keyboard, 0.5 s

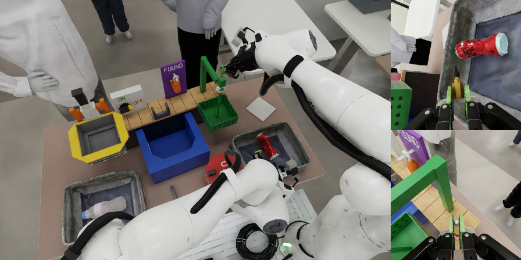R 113 689 683, -71 65 28, 37 0 93, 10. L 256 860 384, 11 50 86, 44 75 -49, 18. Camera 988, 0 86 50, 100 0 0

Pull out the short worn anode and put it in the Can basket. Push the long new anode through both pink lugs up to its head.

R> d7 r4 s28 k1 e4 j2 x10 L> z16
